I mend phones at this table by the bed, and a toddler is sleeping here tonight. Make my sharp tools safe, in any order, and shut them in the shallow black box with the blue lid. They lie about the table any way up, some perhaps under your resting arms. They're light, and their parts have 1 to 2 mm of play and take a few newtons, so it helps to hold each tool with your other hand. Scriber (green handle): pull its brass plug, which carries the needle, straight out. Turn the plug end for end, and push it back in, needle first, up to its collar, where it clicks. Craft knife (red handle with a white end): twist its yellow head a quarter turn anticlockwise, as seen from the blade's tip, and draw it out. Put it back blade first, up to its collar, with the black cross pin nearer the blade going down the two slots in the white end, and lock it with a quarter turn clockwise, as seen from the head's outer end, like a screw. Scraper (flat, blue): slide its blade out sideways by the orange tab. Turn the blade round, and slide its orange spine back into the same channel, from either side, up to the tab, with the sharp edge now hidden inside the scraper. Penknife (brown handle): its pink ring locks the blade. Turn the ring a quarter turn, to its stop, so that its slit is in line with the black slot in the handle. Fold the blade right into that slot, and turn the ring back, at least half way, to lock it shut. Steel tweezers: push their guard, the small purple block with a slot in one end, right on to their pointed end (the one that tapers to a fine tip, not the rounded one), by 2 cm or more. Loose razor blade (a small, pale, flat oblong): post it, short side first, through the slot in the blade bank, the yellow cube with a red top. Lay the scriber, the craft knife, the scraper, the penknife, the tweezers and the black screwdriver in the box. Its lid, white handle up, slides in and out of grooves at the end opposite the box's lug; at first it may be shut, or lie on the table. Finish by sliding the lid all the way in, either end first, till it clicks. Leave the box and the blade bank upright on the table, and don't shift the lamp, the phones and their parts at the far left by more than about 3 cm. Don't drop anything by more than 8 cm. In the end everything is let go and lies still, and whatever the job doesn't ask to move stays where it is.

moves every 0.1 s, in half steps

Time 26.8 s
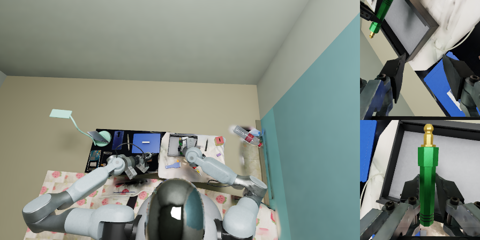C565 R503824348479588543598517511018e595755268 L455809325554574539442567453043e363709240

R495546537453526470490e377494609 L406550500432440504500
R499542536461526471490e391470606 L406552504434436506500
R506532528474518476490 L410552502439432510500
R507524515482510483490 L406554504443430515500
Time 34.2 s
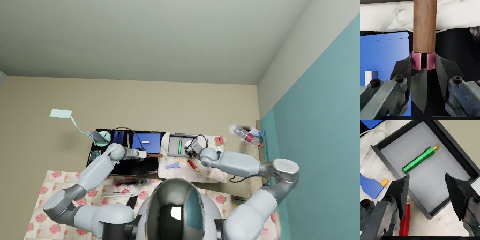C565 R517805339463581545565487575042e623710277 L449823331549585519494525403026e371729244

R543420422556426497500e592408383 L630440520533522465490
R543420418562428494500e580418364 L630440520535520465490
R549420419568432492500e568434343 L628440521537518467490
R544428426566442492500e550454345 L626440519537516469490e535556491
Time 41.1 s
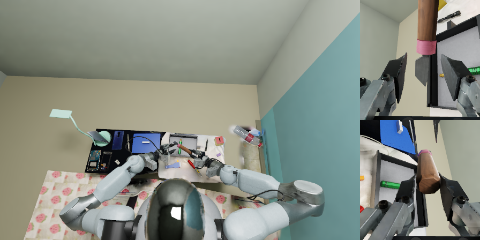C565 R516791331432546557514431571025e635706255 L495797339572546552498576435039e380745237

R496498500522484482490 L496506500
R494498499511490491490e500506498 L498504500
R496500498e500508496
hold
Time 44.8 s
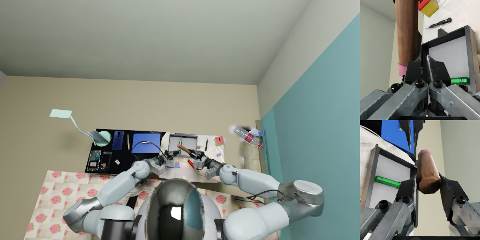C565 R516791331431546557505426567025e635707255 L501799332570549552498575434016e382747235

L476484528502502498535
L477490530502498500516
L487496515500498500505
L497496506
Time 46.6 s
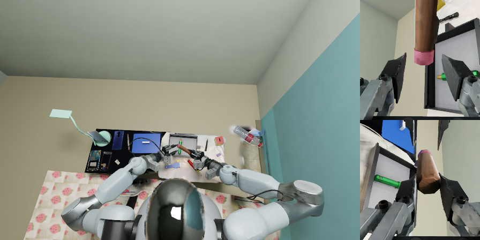C565 R516791330431546556501423564025e635706255 L498797337570548553498575434041e382747237

R500500502534478475490 L514518519
R500498504551468461490 L520522522
R500502502554464457490 L518518517
R500500502555464459490 L511512511
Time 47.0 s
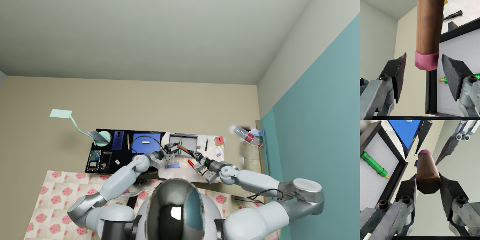C565 R515790330430544556467410529025e635705257 L501800341570548553499575434041e385750239

R500500504538476471490 L506508503
R502502502522488482490e500504498 L504504500
R500498502511494493490e501506494 L502502498500502500460
L502502500502502500460
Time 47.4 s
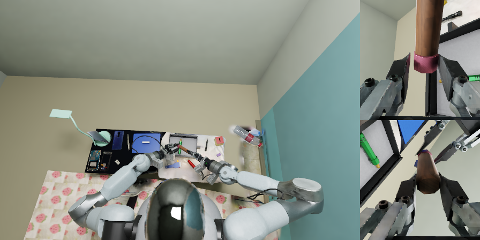C565 R515790330430544556454412511025e635705257 L501801341570548553498575434029e386751240

L500502500500500500469
L500502500500500502474
L500502500500500502474
L500500502500500500474
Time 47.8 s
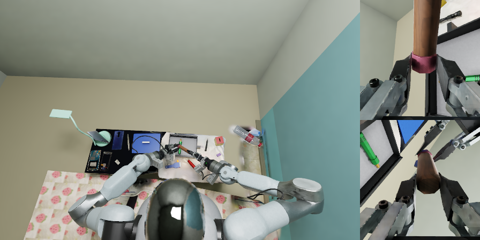C565 R515790330430544556454412511025e635705257 L502801341570548552498575434027e386751240

R500500500507494493490
R500500500515490487490
R500500500532478473490
R500502500547468464490
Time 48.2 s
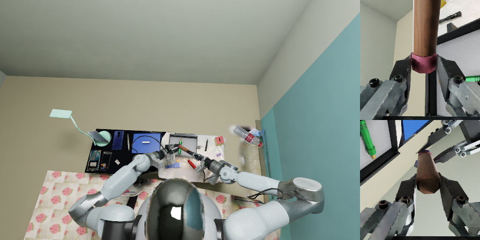C565 R515790330429544556442419489025e635704258 L502801341571548552498575434027e386751240

R500502502558462455490
R500502502568456448490
R500502500569454446490
R500502500568456448490e498498504
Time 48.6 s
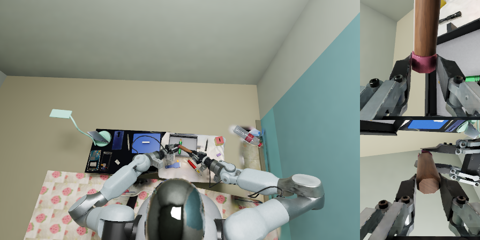C565 R514790329428544554431464437025e634701261 L502801341571548552498575434027e386751240

R500502502560460452490e500502500
R502502502555466459490
R500500500538476473490
R500502500521486484490
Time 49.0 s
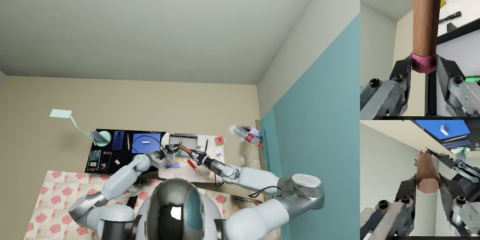C565 R514790329427544553443506418025e634701261 L502801341571548552498575434027e386751240

R500502500509494491490
hold
R500502500502500500516
R500502500502500500516
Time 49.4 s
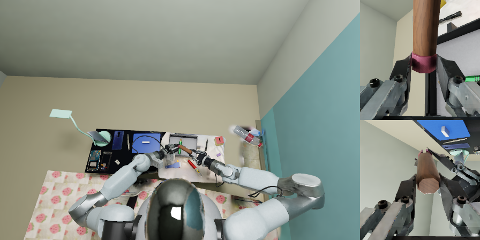C565 R514790329428544553445510417029e634701261 L502801341570548552498575434027e386751240

R500502500500500500514
R498500498500500500506
hold
hold
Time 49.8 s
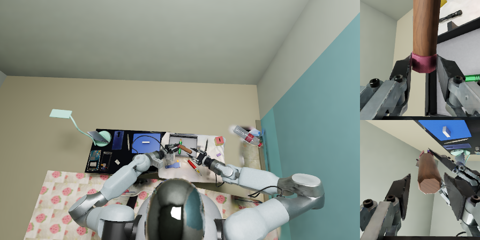C565 R514790329428544554445510417039e634701260 L501801342570548553498575434027e386751240

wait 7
R509494493
R521486484
R545482468498500498500 L496506504503502510490
R560478456496502496500 L493512509504506518490
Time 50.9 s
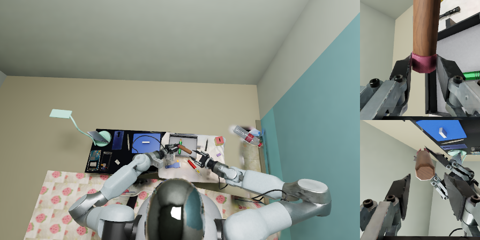C565 R520788324428545553445510417039e637698254 L501803342569551552493576435027e387751243

R555512459485508489500 L488524521505518536490
R537544463476510484500 L483536532509528553490
R525578462468514477500 L474542548508538564490
R525604464463518471500 L476548548504546568490
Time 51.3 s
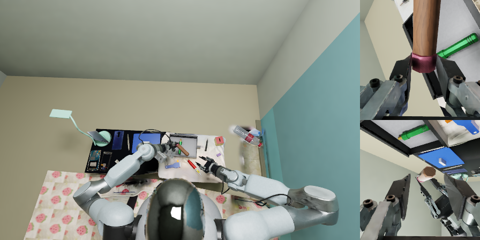C565 R529800317441565548438503422039e638697250 L497811348554574539449566445027e390749260

R514614459461518469500e478544564 L471552555502552568490
R516618456461520467500e468558571 L473554553498554564490
R513604467467518471500 L469556555492558563490
R510590473474516474500 L467556553487560559490
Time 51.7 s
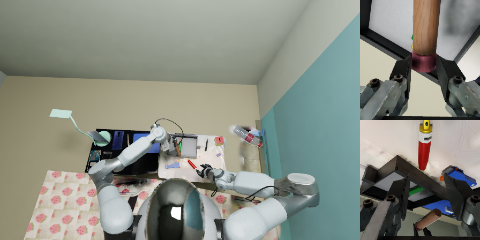C565 R532823308465587535427498431039e632706264 L492821357527594518408531478027e405744286

R509562485482512482500 L466550551485554552490
R505538490489506489500 L466548545482548544490
R506516499496504496500 L475536532485532529490e573446572
R502506502 L480524522490516519490e545444554
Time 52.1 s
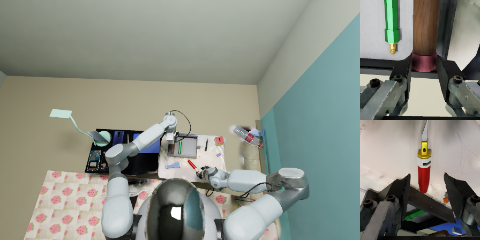C565 R533831306472591530424498434039e628711270 L489829364505600503400505507027e422736302

L481510514497508510490
L492504505
hold
hold
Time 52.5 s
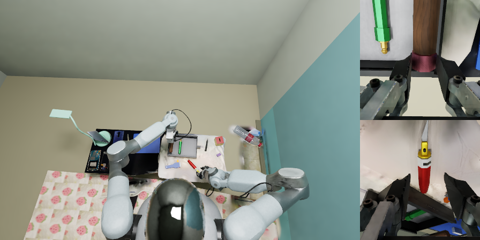C565 R533831306472591530424498435039e628711270 L487829365502600502400502509027e424733305

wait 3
L500508502
L498516502
L498526500e509484511
L500536496e511480515
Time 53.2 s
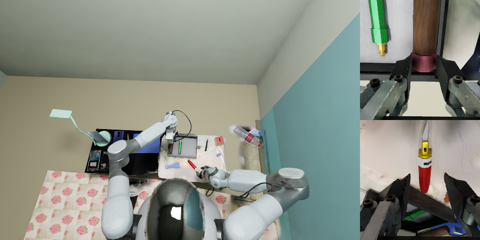C565 R533831307472591530424498435039e628711270 L487833365503600502400503509027e425732306

L496544500
L498550502
L500542498
L497532494e517490511
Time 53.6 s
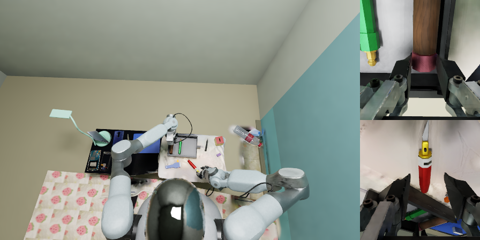C565 R533831307472591530424498435039e628711270 L487842365503600502400502509027e428732307

L500514498498498500514e511482513
L496502504500500502508
L501498506500500500506
hold
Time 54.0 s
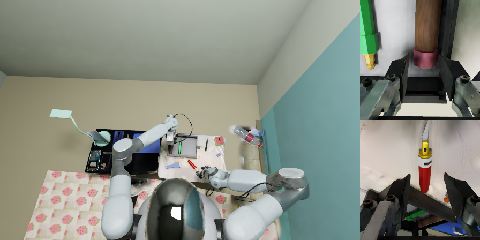C565 R533831307472591530424498435039e628711270 L487843366503600501400503509034e429730308

hold
hold
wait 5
R493510507 L500488500
R487520513 L500474500
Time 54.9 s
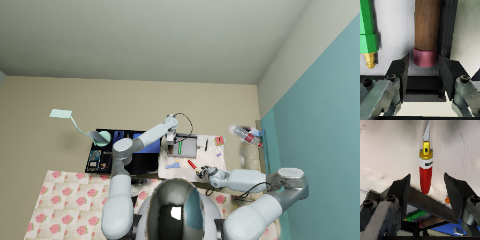C565 R533832307472591530424498435039e627712271 L486842366502600501400502509034e429729309

R476538526502496500500 L502446500
R471554535 L504428500e471448517
R475554532 L508438503e480448518
R482548524 L504456502
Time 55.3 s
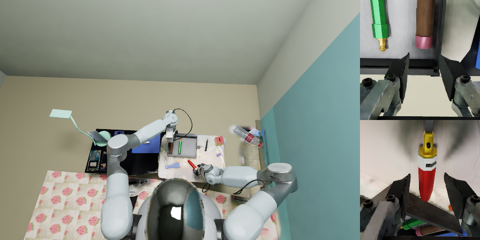C565 R528841313472591530425499434039e621718277 L486830367502600501400502508034e425722311

R489534513 L501484494
R493522509 L504496496
R494508505 L504500498e503486506
R496502502 L504500498e501486506
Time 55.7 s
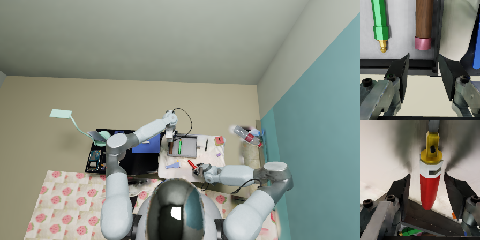C565 R527845315472591530425499434039e618720279 L486828366502600501400502508034e424720311

R496500500500498500461
R496500498500498500461 L506500497
R496498500500500500471 L506500495
R496498500500500500479 L504500496
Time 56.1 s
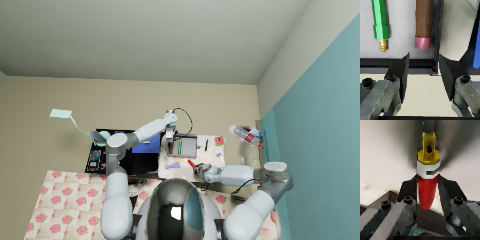C565 R527845314472591530425499434022e618720279 L486828366502600501400502508034e424719312

R496500500500498500479
R496500500500498500479
hold
hold
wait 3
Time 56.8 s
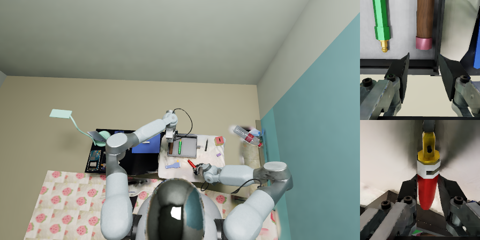C565 R526845314472591530425498434022e618720279 L486828366502600501400502509034e423719311

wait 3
R500486500 L502496498500494496500
R500472500 L501490494501488490500
R500442502 L503476486498474476500
R501416506500504502490 L506468475493462465500e417490469
